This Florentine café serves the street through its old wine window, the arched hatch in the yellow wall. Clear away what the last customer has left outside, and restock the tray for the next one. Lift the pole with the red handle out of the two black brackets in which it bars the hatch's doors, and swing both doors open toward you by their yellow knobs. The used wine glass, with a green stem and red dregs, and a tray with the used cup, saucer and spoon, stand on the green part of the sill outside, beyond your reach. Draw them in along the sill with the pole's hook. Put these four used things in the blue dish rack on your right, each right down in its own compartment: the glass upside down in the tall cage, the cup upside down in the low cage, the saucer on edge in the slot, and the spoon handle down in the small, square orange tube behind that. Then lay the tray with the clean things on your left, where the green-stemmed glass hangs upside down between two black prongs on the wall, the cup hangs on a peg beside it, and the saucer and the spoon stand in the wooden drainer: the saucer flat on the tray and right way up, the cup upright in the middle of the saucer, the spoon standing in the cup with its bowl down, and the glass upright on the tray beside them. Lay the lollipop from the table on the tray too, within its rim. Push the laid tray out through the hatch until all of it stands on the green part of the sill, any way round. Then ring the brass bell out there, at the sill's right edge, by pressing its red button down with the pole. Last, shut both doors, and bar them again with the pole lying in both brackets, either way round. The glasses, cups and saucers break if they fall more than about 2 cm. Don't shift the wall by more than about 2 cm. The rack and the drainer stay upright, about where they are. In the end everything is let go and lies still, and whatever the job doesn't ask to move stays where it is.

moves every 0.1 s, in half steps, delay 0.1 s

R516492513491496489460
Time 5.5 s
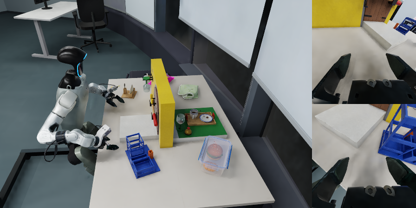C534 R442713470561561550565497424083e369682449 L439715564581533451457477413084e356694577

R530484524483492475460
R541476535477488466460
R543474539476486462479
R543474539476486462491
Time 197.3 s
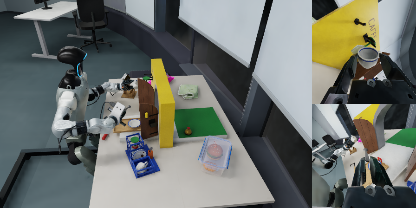C534 R457676493536517592584538460008e396659438 L465684579586463465450423460050e384702576

L481506448531508494490
L484506448528506494490
L484510439531506494490
L485510441528506497490
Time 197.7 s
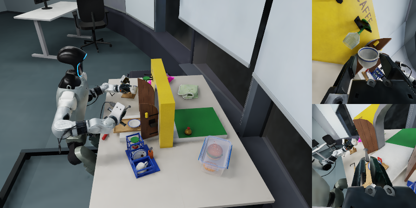C534 R457676493536517592584538460008e396659438 L462686567583469453446433449050e380703574

L487510436530506496490
L488512432530504496490
L488514429530504496490
L491512427530504496490
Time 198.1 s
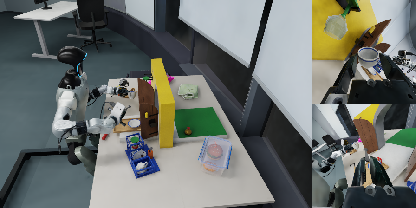C534 R457676493536517592584538460008e396659438 L460689555580477445443444440050e378704572

L494514424531504497490
L494514418531504497490
L495510445521502498490
L498508445521502496490
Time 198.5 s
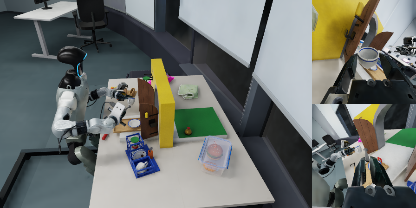C534 R457676493536517592584538460008e396659438 L460691542578486439440456433050e378705569

L501508436524502496490
L501508425528504494490
L505504421531508494490
L511506418534510494490
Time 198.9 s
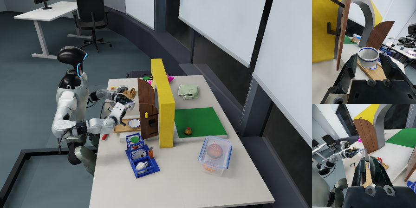C534 R457676493536517592584538460008e396659438 L461692531576494435437468429050e381705567

L509506433528508494490
L512506442528508494490
L515502450525510494490
L518502453523510494490
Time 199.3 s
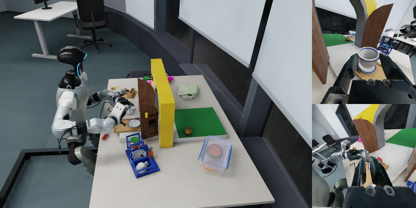C534 R457676493536517592584538460008e396659438 L463692519571502430431485429050e388705567

L512510470516506498490
L508518480511502500490
L507518484508502500490
L507518487507502499490
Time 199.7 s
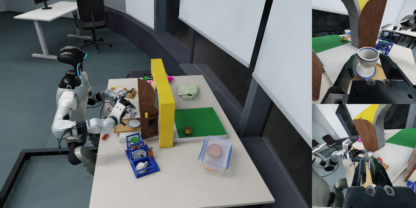C534 R457676493536517592584538460008e396659438 L465695514568509428428492431050e393704567

L507512490504502496490
L507510490504500496490
L507508490504502496490
L507508490
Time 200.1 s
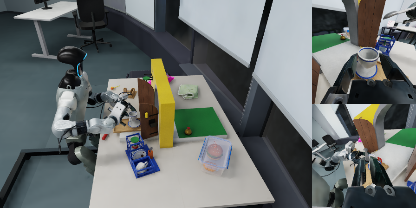C534 R457676493536517592584538460008e396659438 L466698512568512427427495432050e394704567

L507506493503500497490
L504502496
L503496497
L503494500
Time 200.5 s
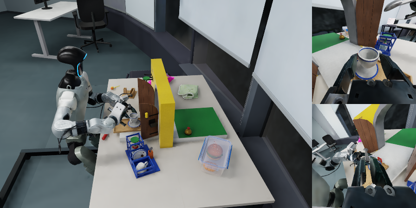C534 R457676493536517592584538460008e396659438 L466699511567513427426497432050e395704566

L503494500
L503494500
L501494501
L501496501
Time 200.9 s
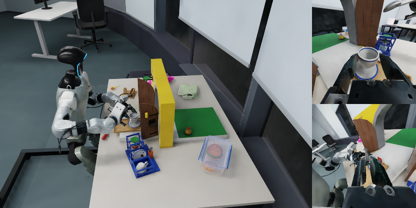C534 R457676493536517592584538460008e396659438 L466699511567512427427497432050e395704566

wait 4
L501508501
L503516500497500500490
L503518500
L501518499
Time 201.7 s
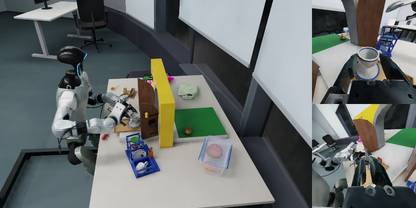C534 R457676493536517592584538460008e396659438 L467700512568511428428497431050e395704566

L500518497
L497518497
L497520497
L497520497
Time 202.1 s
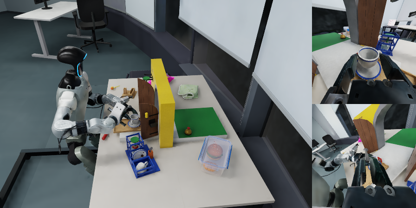C534 R457676493536517592584538460008e396659438 L467702512568510428428497431050e394705566

L497520497
L497514497500502503515
L497508497500502503515
L497504497500502503513
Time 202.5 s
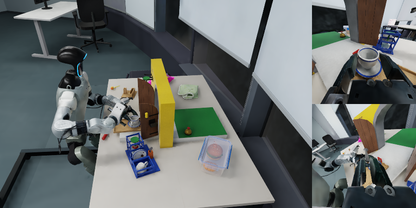C534 R457676493536517592584538460008e396659438 L467704512568510428427497431062e393705566

L497504497
L499504499
L499504499
L499504499
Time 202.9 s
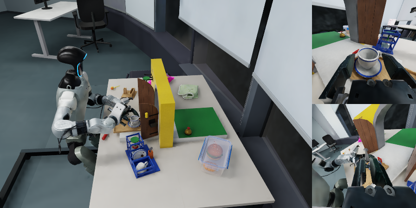C534 R457676493536517592584538460008e397659438 L467704512568511427427497431063e393705566

hold
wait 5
R501508507484496499492 L490490510
R504514513469492500492 L480478520
R504524516458490500492 L466462537499500499483
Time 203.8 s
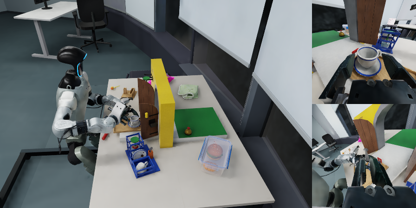C534 R458675495534522591585533460008e398658439 L466704513567512427427496432063e392704567

R502530513456492505492 L459454550499498499482
R499530507466496506492 L465462541499498499489
R499530504469496506492 L466476548499494501500
R501528504470496504492 L467494560500490503500
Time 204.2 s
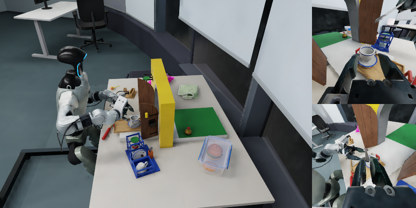C534 R458678497530540587587525458008e403655440 L460699520568512428428496431046e385703573

R503524506467494502492 L461502574501488504500
R501528507468496505492 L462500575501488504500
R501528507466496506492 L462498578500486503500
R504526507465496505492 L462498578501486504500
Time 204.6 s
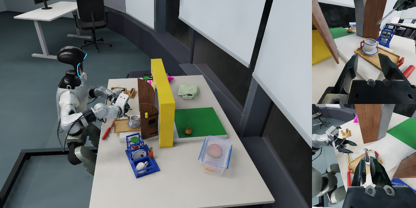C534 R459679500527554580590517459008e409655442 L452701533572517433433493426046e375701577

R507526507465496505492 L462498578503486503500
R510526507465496505492 L465498578504486504500
R511524508466496503492 L464500580504486504500
R517530508467498502492 L464500580506484506500
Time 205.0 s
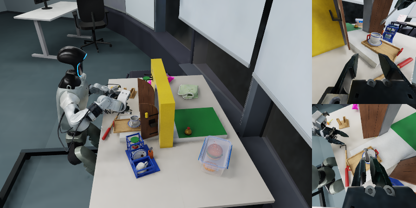C534 R460680504522568570592509462008e417654446 L446703546576522439440491421046e364696580

R521536510470500502492 L464500582506484506500
R524538513473500502492 L464500582507484507500
R518526504482502502492 L465502584509482508500
R510514496489502500492 L464506588510480510500
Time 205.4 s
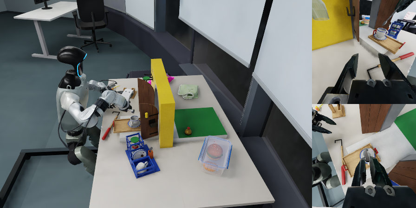C534 R463685507520578560593504463008e423654451 L439704559580528447447491415046e355690580

R506506491496504499492 L464508588510480510500
R506502497 L463508589511480511500
R506500497 L463508589513480513500
L461508591511478514500
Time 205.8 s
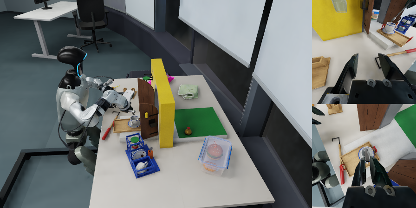C534 R463686506521579558592504462008e424655452 L433705573583536457457492410046e349685580

L461510591511478514500
L460510592511478514500
L460510592511478514500
L457510592510476515500
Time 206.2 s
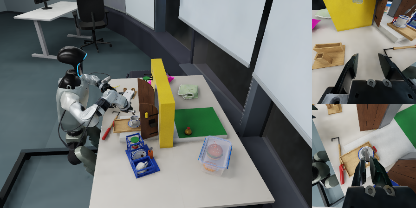C534 R463686506521579558592503461008e424655452 L427708586584544468468493406046e346681580

L456512594510476515500
L453512594510476515500
L451512595510476515500
L451510595510474515500
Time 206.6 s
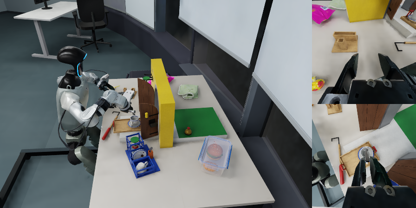C534 R463686506521579558592503461008e424655452 L421710599584551479480494402046e345678581

L450510597510474515500
L447510597510474515500
L444510597510474515500
L447508591510476515500
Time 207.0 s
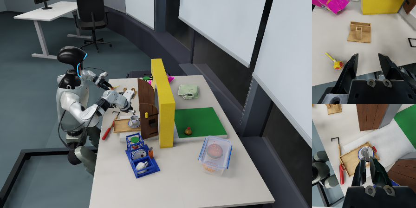C534 R463686506522579558592503461008e424655452 L415713612582557491493494400046e345677582

L460504570510482513500
L464500560510484510500
L465500555509486508500
L468498555509486508500
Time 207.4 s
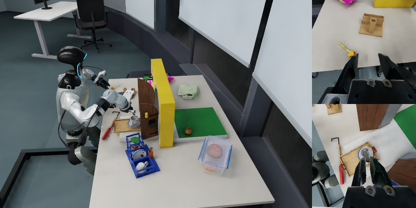C534 R463686506522579558592503461008e424655452 L410715620579561498501496400046e346676584

L471496550509488508500
L472496543509490508500
L473494538507490507500
L476494536507490507500
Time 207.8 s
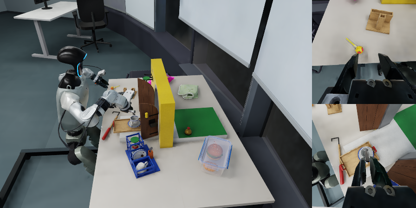C534 R463686506522579558592503461008e424655452 L407716625577563502505497400046e347676585

L478494534509492506500
L478494534509492506500
L478492534509492506500
L480492528506494506500
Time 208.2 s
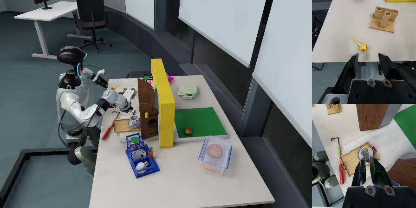C534 R463686506522579558592503461008e424655452 L406716628577564505508498400046e348675586

L483490523507496504500
L486490520506496503500
L486490517506496503500
L485490519506496503500
